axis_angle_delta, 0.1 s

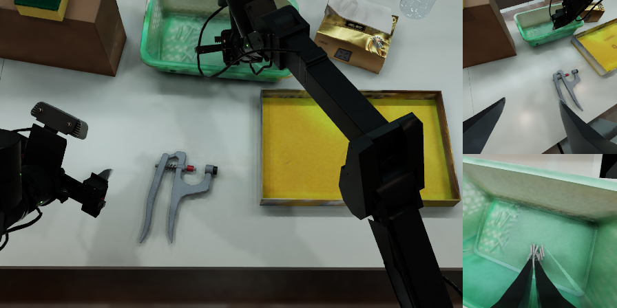R 552 -16 36, 46 23 -86, 21 -97 -14, 2. L 293 209 138, 64 -33 -70, -47 -88 -1, 85. Camera 3 3 850, 39 -2 -92, 0 -100 2

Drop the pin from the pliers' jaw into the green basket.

right position: 0.7 0.4 0.8; rotation: 0.37 -0.90 0.24 2.4; gripper: 0.0
left position: 0.0 0.0 0.0; gripper: 8.5
